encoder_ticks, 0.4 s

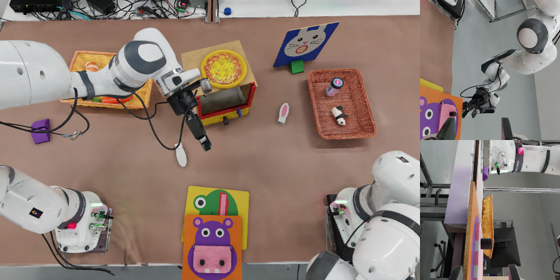R joints 129 74 23 -80 -94 64 61, -298 -15 20, 78 63 4, -8 3 100, 44. L joints -29 1 -19 -126 -63 96 53, 145 36 351, -78 -48 -41, -47 1 88, 44. Camera -98 23 1034, 35 0 -94, -1 -100 -1
3519,2890,2305,1136,977,2775,2744,44,1723,2056,1833,616,1335,3135,2650,44

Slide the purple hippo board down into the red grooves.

3494,2912,2289,1152,954,2806,2755,45,1724,2053,1833,611,1338,3137,2650,45
